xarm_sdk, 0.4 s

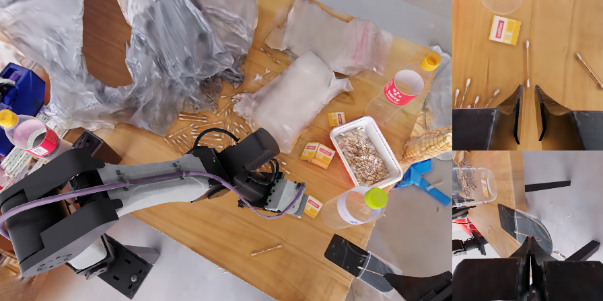R 290 -324 22, 43 71 -56, -3 -61 -79, 0. L 291 -30 35, 12 -75 -65, -99 -15 -1, 16. Camera 139 0 758, 27 16 -95, 52 -85 0
right.set_servo_cartesian([289.6, -324.4, 21.5, -125.3, -13.8, -21.5])
right.set_gripper_position(0)
left.set_servo_cartesian([290.7, -30.4, 34.8, -179.2, -49.7, -82.1])
left.set_gripper_position(156)

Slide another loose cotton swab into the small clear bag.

right.set_servo_cartesian([289.2, -328.2, 17.0, -127.3, -14.3, -20.4])
left.set_servo_cartesian([291.9, -33.2, 16.1, -180.5, -48.3, -79.9])
left.set_gripper_position(167)
